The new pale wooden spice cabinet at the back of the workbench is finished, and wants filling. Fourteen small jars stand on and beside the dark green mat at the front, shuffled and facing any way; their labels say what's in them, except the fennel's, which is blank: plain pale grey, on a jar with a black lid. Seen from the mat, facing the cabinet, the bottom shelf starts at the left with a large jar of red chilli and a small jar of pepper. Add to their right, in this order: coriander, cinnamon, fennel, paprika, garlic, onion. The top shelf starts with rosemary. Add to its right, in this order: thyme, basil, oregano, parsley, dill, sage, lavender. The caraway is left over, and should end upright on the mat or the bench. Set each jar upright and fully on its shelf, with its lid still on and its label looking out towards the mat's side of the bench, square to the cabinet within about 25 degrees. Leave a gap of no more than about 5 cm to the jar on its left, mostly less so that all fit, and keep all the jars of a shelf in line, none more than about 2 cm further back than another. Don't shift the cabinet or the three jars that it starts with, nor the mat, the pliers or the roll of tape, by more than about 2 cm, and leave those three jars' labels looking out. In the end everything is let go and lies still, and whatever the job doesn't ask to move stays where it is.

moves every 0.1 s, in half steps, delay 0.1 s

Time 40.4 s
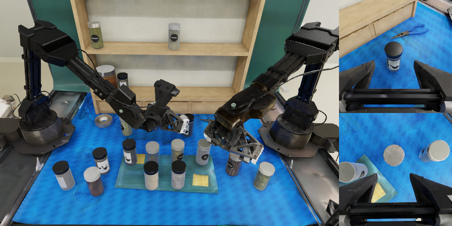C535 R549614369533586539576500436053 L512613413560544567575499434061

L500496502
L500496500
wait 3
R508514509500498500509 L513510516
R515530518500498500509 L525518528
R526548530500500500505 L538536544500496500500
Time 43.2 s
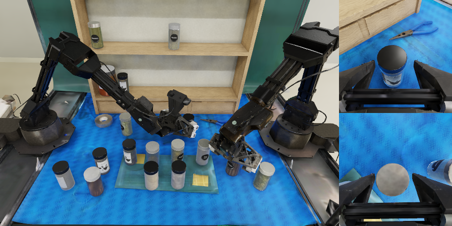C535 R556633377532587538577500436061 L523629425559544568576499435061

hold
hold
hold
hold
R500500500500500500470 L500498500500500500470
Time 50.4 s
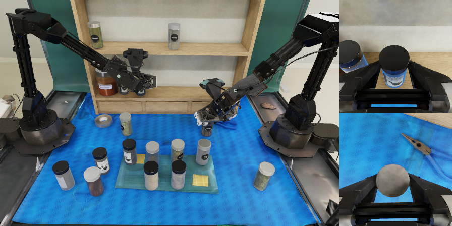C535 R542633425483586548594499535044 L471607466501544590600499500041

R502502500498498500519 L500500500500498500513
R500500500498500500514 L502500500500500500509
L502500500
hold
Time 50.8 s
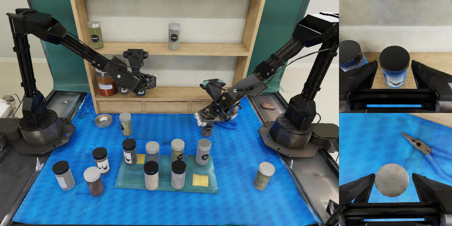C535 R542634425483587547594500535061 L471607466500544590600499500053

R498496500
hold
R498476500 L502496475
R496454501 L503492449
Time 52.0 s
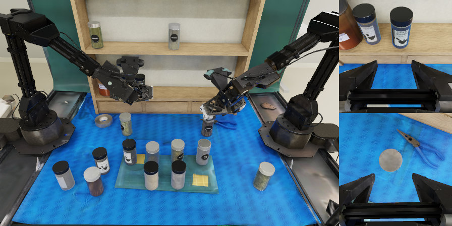C535 R546618416487586550593492537061 L467607439498554584600501502053

R504478442504496499500 L471506418480502502500
R500480441506496501500 L469508416478504502500
R496482442510498500500 L467508416478506502500
R494486440510498500500 L467508416476506502500
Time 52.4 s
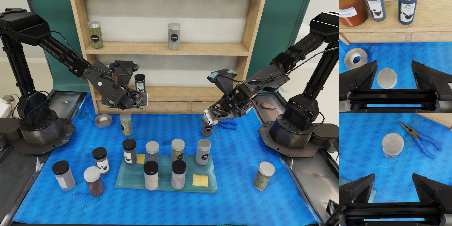C535 R548616407488584553592489538061 L463609425499564577600501500053

R484486442513498504500 L467508416474506503500
R477488441515500505500 L465508417472506503500
R473488442517500507500 L467508418472508503500
R471490442520500509500 L469508416468508504500
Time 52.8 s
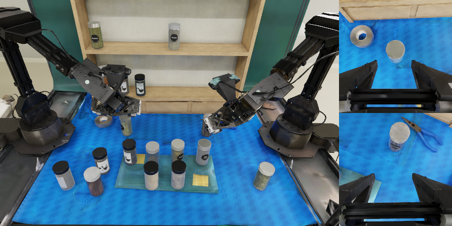C535 R546614398487579560592487537061 L458610411501576565600502497053

R471490440524500512500 L469508414464508504500
R475492450520502511500 L475506427468508504500
R478492445526502512500 L477504427466508502500
R478492443533504516500 L476504419460508501500
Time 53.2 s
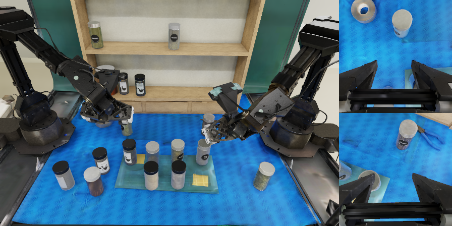C535 R542614390485569571593486533061 L454612399500587549600503493053

R484494456524502512500 L481502440470506501500
R486494458525500516500 L482502444470506501500
R482492458530502519500 L480504447468506502500
R486492464525502516500 L482504454474504501500
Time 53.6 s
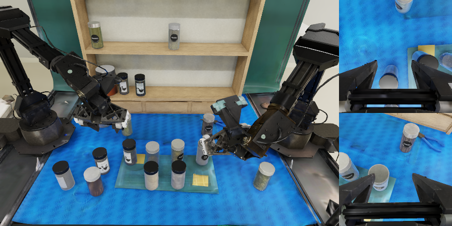C535 R539615383482554583595487529061 L452612389501595531600502490053

R487490464523500516500 L483506460474504503500
R488492468522500519500 L483506460474504503500
R488492468522500519500 L484504464474502503500
R491492473515498514500 L485504474482502501500
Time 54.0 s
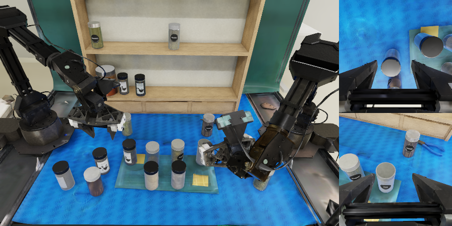C535 R538615378479540589596491526061 L450613383501599517599501488053

R492492477512498512500 L488504480484500501500
R492490479513500514500 L491502481484500501500
R494490477513500514500 L491502481484500501500
R494492477511498514500 L491502481484500501500
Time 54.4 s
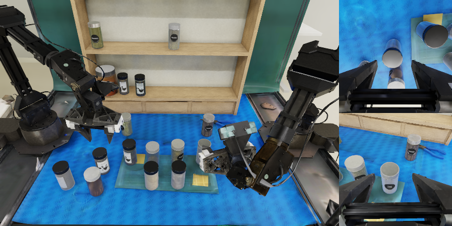C535 R537615376478531593596493525061 L448613380501600508599500488053

R494492479511498514500 L491502481484500501500
R494490479510498512500 L491504485486500500500
R497490482506498509500 L492502491492500501500
R498492488501498508500 L493502495
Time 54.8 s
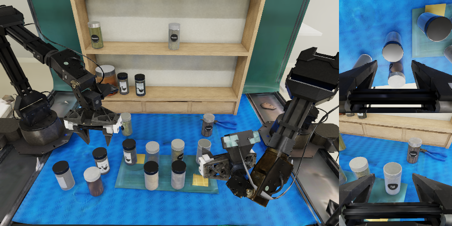C535 R536615374476524594597496525061 L448613378501600501599499488053

R499492492499498506500 L494502499
R499492492 L495502497
R499492492 L495502497
R499492492 L496502499
R501492492 L496500499
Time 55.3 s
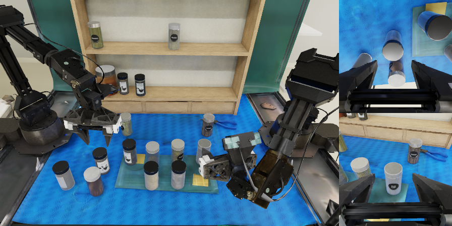C535 R536615373475523594597497526061 L448614377500600500599500488053

R499494494 L498500498
R500494498
R500496500
R500496500
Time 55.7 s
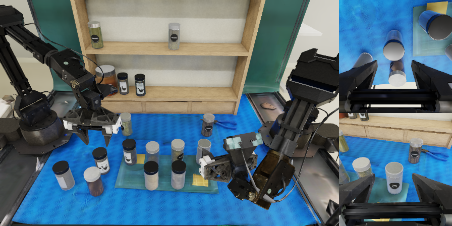C535 R536614373475523594596498526061 L447614377500600500599500488053

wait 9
R493510517 L500516500500500500509
R486520535 L500530500498500498509
R484536558 L498550502500500500505
R484544568 L500558500
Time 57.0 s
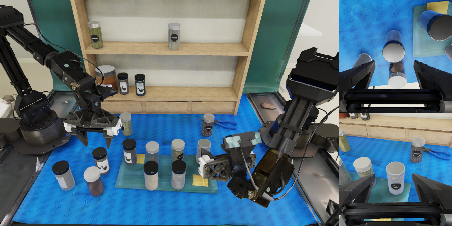C535 R534617376473524593596500527061 L447617377501600499599499488061

R488540559 L498552502
R494540544 L498544502
R498540535 L498540502
R499540531503498495500 L498536502
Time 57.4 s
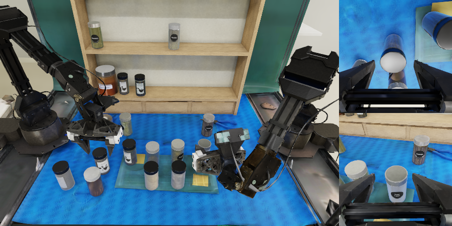C535 R532622383474525593596501527061 L447625377501600499599499488061

R501538528505500495500 L496530503
R502530524505500495500 L498522502
R503528520505500495500 L496518503
R503528518505500495500 L496518503
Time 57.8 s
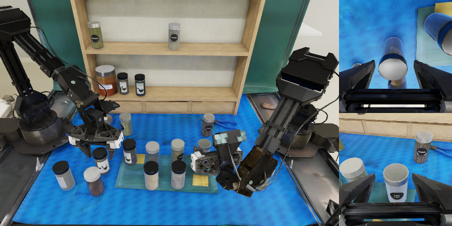C535 R531625385473525593596502528061 L447629377501600499599499488061

R503530518505502493500 L496520503
R503530520505502493500 L496520501
R503530520505502495500 L496520503
R505526517505502495500 L498514500
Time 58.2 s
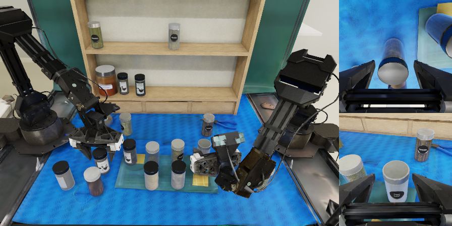C535 R531628386473526593596501528061 L447631377501600499599499488061

R505520515505502495500 L498510500
R504516513505502495500 L496508501
R504516513505502495500 L496506503
R504516513505502495500 L496506503
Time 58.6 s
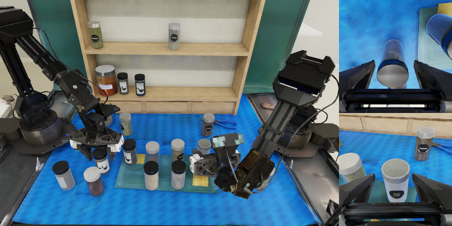C535 R531629386473525593596501528061 L447632377501600499599499488061

R504514513505500495500 L498504500
R504510511503500495500
R503506508
R502504502
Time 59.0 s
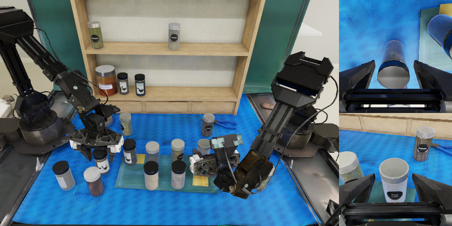C535 R532630388473524593596499528061 L447632377500600500599500488061

hold
hold
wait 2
R500500500500500500470 L500500500500500500470
R500500502500500500470 L500500500500500500470
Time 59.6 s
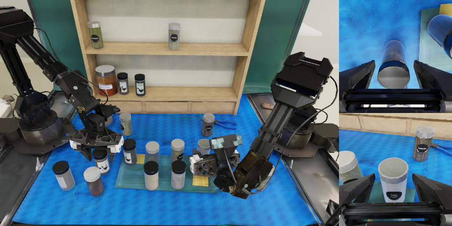C535 R532630388474524593596499527050 L447632377500600500599500488049

R500500500500500500482 L500500500500498500482
R500500500500500500492 L500500500500500500490
R500500500500500500492 L500500500500500500490
R500500500500502500492 L500500500500500500490
R500474500 L502478500
R500448500 L502456500
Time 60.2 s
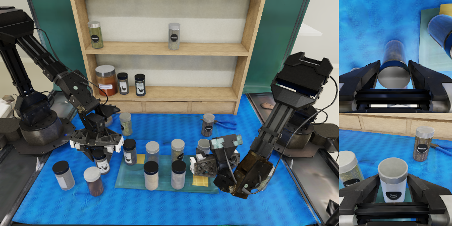C535 R532630388474524594596498527041 L447632378499600500599501488042

R501414516500504500490 L510430512500498498490
R502392532500506498490 L519410525499496496490
R499420529 L518434523
R499458516 L515462514
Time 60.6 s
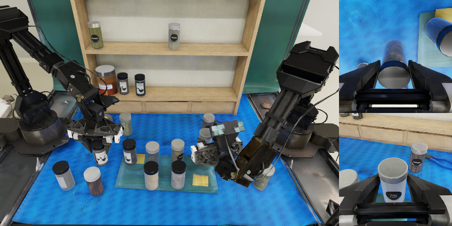C535 R532617392477524594597495524041 L447622381498600501599502490042

R499482504 L512482500
R498488498 L510486498
R498488498 L512488498
R498488498 L512488498
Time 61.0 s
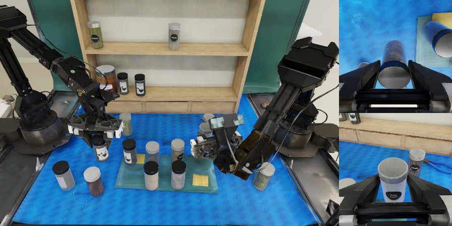C535 R532616393478524594597495524041 L447621381499600501599501490042

R498490498 L508490499
R500494498 L506492501
L502496502
hold
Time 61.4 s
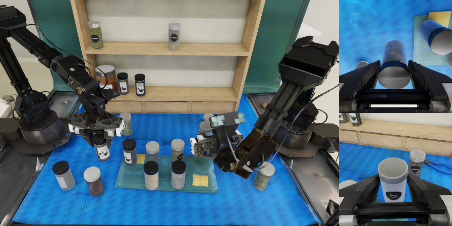C535 R532615393477524594597496524041 L448620381500600500599500490042

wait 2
R500480514500504500490 L505496517502498502490
R504464532500508498490 L509488537503496504490
R507446550499510496490 L518486556505494503490
R507442562499514496490 L523484563503494504490
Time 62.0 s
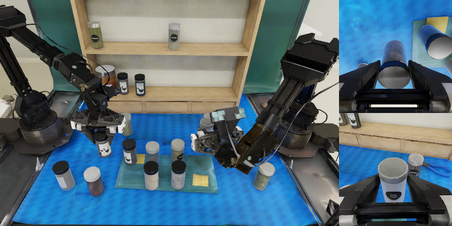C535 R533609396480525595597495522041 L450618386499600502600501491042

R506448556499512496490 L522484555503496504490
R508448555500512498490 L531488551
R508446557500512498490 L541494548501496504490
R510446557500512498490 L543502547501494504490
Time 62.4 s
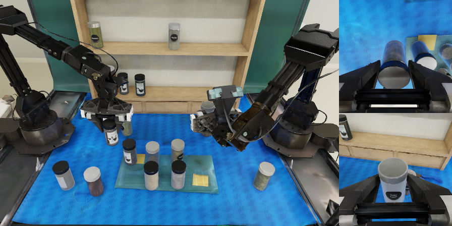C535 R534599405486526596599493516041 L456615396498600503600502493042

R508446559500512500490 L544506543501494504490
R508444557500510500490 L547510536
R508448555500510500490 L546510530
R510448557500510500490 L546512528499498504490
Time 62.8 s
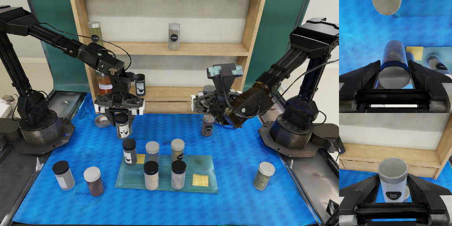C535 R536589414492527596599494510041 L464615403497600503600503495042

R510448559502510500490 L546514528
R510450557502510500490 L543512527
R510450557502508500490 L543512525498498502490
R508446559502508500490 L545512525496496503490
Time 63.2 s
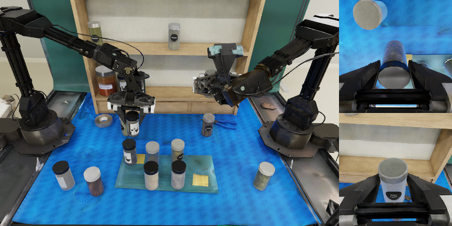C535 R538579424497527596600493505041 L472617407496600502600505496042

R506450558500508500490 L543512523
R506446556 L545512527
R503440554501504504490 L545510527
R501440551 L543508525498498502490
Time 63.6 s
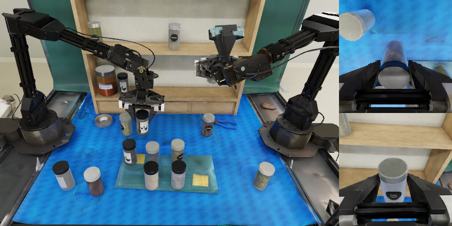C535 R541570434501527596600492502041 L480619412495600501600505497042

R499440549503500506490 L545506527498498500490
R499438551503500508490 L550502528498498498490
R499438549503500508490 L549500526497498496490
R498446559503500508490 L550500528497498494490
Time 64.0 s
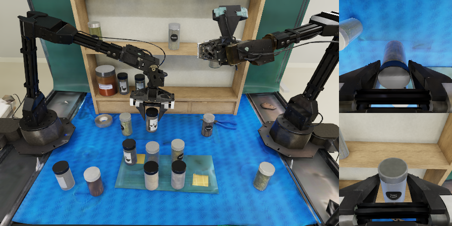C535 R543559442500526597600495501041 L488619417495600500600505498042

R498454567503498508490 L552500531499498494490
R495460566505498505490 L548500530499498494490
R494476568 L541514527499498494490
R489490567 L534524522
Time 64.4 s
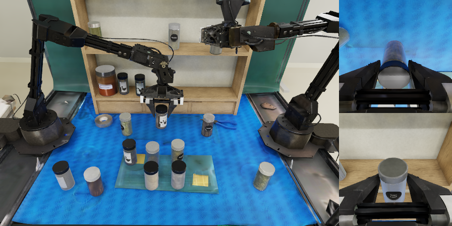C535 R544553453499524597600497501041 L497620422498600500600502499042

R488498561 L529526517501498496490
R491502552 L520526511
R489506543 L511528506
R490508534 L507526505
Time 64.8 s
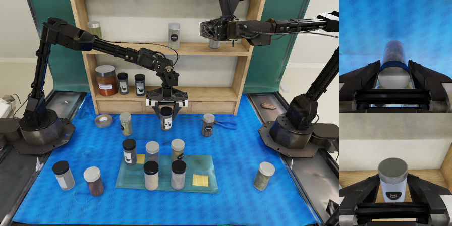C535 R544552462499524597600499501041 L500625424500600500600500500042

R490508526 L501518504
R490512522 L496518503
R491514520 L496518501
R491516520 L494522501
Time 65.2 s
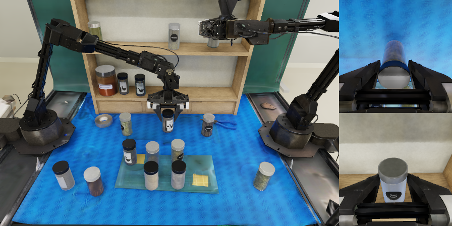C535 R544553465499524597600499502041 L501627424501600500600499500042

R491514516 L492518501
R492518512 L494516499
R491520508 L494518499
R489520506 L494516501
